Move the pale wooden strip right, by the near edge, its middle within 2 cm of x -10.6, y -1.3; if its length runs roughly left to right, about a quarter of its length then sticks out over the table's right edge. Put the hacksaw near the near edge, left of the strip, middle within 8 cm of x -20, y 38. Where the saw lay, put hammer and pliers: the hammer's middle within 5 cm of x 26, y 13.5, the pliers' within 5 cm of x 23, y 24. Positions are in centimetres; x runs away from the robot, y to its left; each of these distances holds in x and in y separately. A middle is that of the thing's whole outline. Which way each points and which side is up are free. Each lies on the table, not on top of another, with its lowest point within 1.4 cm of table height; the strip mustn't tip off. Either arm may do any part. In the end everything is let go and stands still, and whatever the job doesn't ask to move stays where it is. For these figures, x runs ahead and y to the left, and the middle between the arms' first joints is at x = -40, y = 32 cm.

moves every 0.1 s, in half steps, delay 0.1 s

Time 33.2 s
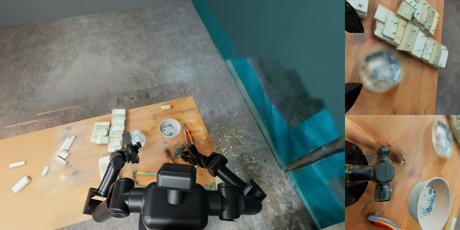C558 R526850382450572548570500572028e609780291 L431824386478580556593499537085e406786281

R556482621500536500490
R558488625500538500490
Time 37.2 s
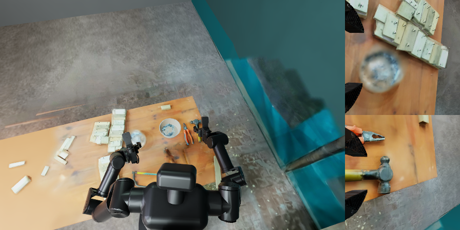C558 R558843436492572569599500511057e588784315 L431824386478580556593499537085e406786281

hold
hold
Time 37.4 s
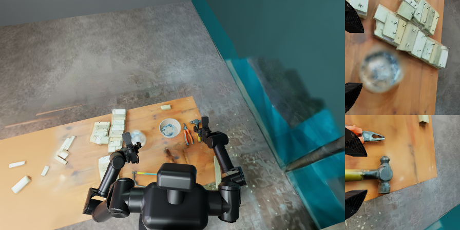C558 R558843436492572569599500511057e588784315 L431824386478580556593499537085e406786281

hold
hold
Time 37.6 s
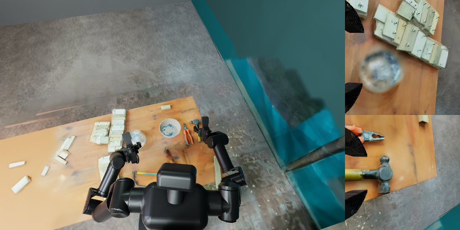C558 R558843436493572569599500511057e588784315 L431824386478580556593499537085e406786281

hold
hold
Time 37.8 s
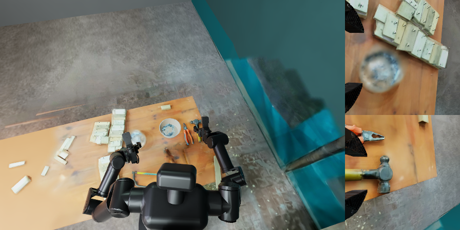C558 R558843436493572569599500510057e588784315 L431824386478580556593499537085e406786281

hold
hold
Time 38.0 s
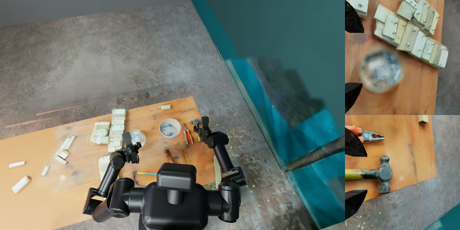C558 R558843436493572569599500510057e588784315 L431824386478580556593499537085e406786281

hold
hold
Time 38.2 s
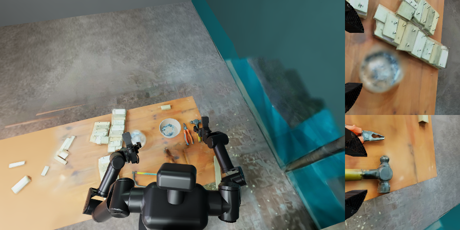C558 R558843436493572569599500510057e588784315 L431824386478580556593499537085e406786281

done
